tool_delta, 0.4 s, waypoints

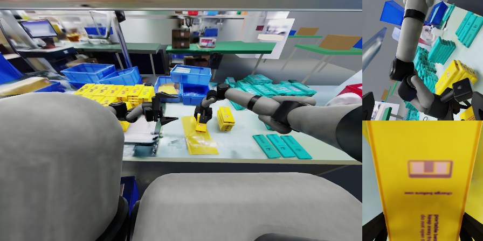R 142 487 483, 1 100 0, -98 1 20, 63. L -22 272 340, 100 0 1, 1 91 -42, 89. Base. Camera 519, 0 71 70, 100 0 0

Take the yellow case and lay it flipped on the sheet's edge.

R500500507500500500459 L500500500500500500501 B500500500
